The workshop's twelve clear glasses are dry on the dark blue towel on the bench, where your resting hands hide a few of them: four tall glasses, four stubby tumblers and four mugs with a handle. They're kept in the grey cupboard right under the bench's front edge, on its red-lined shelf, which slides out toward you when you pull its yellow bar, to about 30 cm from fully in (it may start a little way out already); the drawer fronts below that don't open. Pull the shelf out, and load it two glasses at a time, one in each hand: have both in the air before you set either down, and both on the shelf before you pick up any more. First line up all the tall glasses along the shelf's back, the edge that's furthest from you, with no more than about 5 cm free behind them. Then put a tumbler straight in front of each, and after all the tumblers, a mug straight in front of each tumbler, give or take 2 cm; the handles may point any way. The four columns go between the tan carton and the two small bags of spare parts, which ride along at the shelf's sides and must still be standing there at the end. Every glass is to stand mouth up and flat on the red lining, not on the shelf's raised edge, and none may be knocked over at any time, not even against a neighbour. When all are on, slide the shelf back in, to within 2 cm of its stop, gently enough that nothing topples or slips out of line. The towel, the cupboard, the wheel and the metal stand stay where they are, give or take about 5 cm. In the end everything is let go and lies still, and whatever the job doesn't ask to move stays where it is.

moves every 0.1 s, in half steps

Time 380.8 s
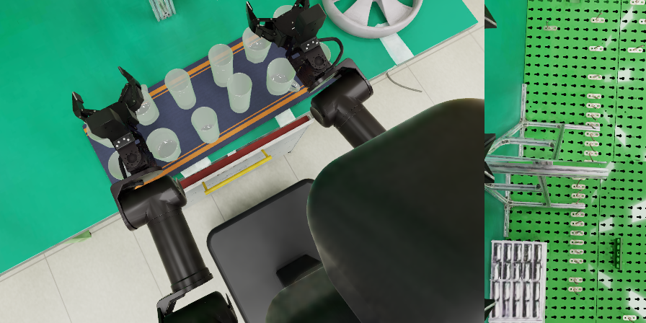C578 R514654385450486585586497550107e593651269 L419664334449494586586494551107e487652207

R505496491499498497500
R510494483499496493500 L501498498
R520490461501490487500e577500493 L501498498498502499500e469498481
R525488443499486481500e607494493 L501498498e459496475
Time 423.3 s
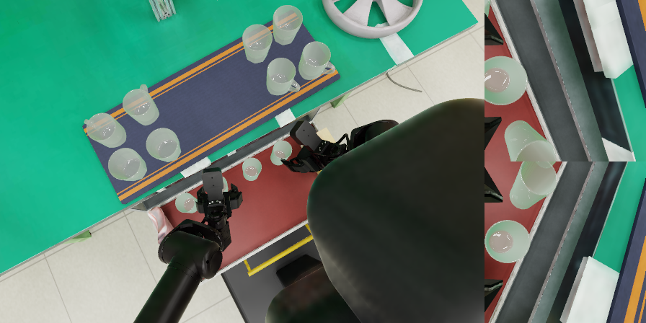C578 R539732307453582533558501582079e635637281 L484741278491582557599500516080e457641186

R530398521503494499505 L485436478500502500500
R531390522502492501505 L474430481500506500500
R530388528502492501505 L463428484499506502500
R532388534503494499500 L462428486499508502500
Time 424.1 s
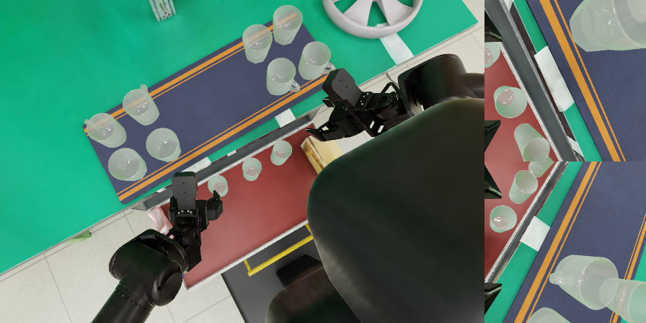C578 R549690320450583527549501587086e652609296 L472712271496582557600499507086e438619176

R499440575504494500505 L457434495501506503500
R495454571 L456438496501506503500e470442488
R496470562502498501500 L456442501500508500500
R493474567 L453444502499508502500
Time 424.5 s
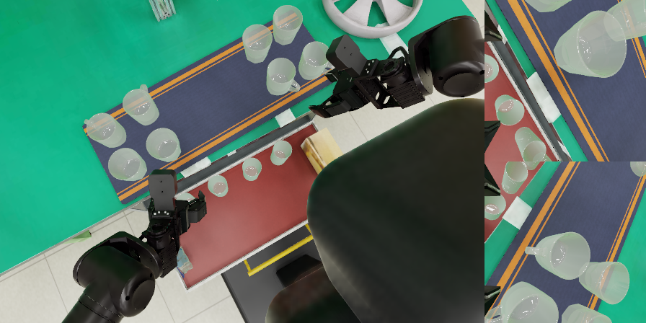C578 R549682332449582526546501589089e652606299 L464700270499582557600499503087e431607174

R490478568503498499500 L450448504501506503506
R485482565502496501500 L447448509502506501506
R482484570 L446454511501506503506
R483490573502498501500 L447458517501506503500
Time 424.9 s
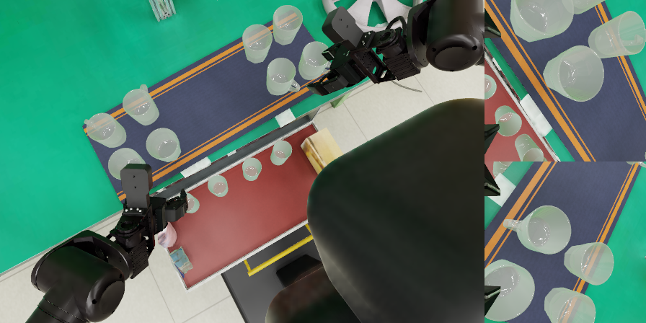C578 R546680345449582525544500590089e647609303 L455691271502582557600499498093e427596174

R481494572502496501505 L455466516
R481496572502496501505 L452472517501504503500
R479498571500496500505 L452478517
R479500571 L452480517501504503500
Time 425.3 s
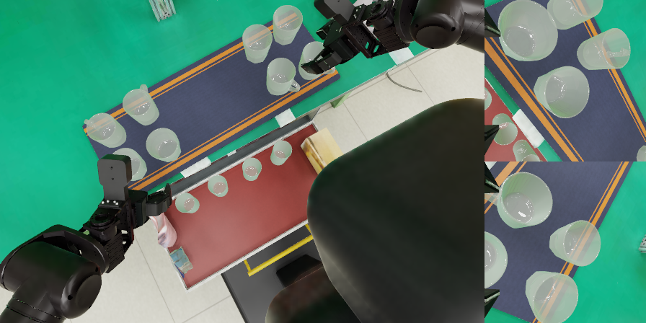C578 R543680359448582523541500591094e640612308 L447686274504582557600499495094e425591175

R479498571502496501500 L453482519
R480500569 L452482521501504503500
R478500568500496500500 L452484524501504503505
R479498562 L457488524502502501505
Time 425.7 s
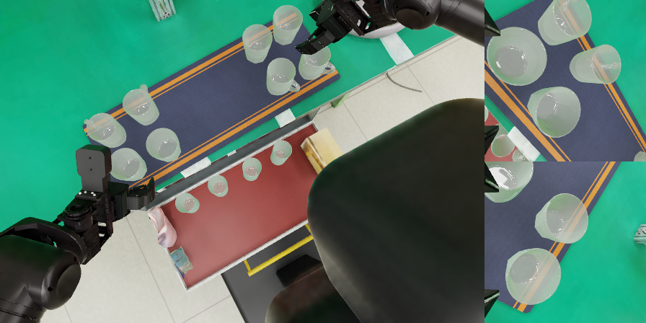C578 R540681370448582522538500592095e633613312 L439683277505582557600500492095e425590175

R485494544 L470492517
R487496536502498501505 L477494512500502500500
R489500533502498501505 L483496511
R490500531 L481496514
